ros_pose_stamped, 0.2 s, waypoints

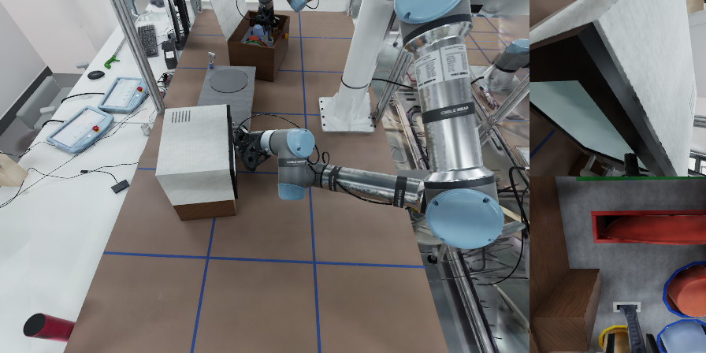R 413 -517 195, -10 -37 -92, 97 -24 -1, 35. L 501 483 299, 65 -50 -57, 46 -35 82, 0. Camera 380 1125 1014, 2 -57 -82, -100 -4 0
right_pose: {position: {x: 0.4127, y: -0.5168, z: 0.1953}, orientation: {x: 0.771, y: 0.607, z: -0.156, w: 0.116}}
right_gripper: {position: 0.0346}
left_pose: {position: {x: 0.5007, y: 0.4826, z: 0.2992}, orientation: {x: 0.795, y: 0.394, z: 0.206, w: 0.414}}
left_gripper: {position: 0.0000}

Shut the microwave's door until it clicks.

right_pose: {position: {x: 0.4127, y: -0.5169, z: 0.1953}, orientation: {x: 0.771, y: 0.606, z: -0.156, w: 0.116}}
right_gripper: {position: 0.0344}
left_pose: {position: {x: 0.5048, y: 0.4829, z: 0.2992}, orientation: {x: 0.794, y: 0.395, z: 0.206, w: 0.413}}
